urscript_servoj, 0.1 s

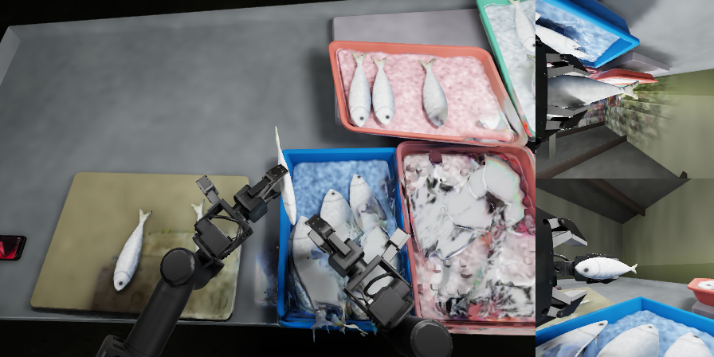R joints 15 -11 15 -122 -101 25 -11, 398 7 199, 71 70 1, 0 1 -100, 77. L joints -9 32 -21 -103 122 20 5, 516 76 199, 71 -71 0, 0 0 100, 51. Camera 149 6 959, 43 12 -90, 5 -99 -11
servoj([0.2640, -0.1917, 0.2564, -2.1324, -1.7583, 0.4427, -0.1965]) # right
rq_move(70) # right
servoj([-0.1566, 0.5580, -0.3579, -1.7934, 2.1377, 0.3533, 0.0939]) # left
rq_move(132) # left

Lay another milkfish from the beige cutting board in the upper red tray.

servoj([0.2301, -0.1742, 0.2753, -2.1024, -1.7447, 0.4346, -0.2018]) # right
rq_move(68) # right
servoj([-0.1573, 0.5572, -0.3588, -1.7941, 2.1371, 0.3529, 0.0919]) # left
rq_move(145) # left
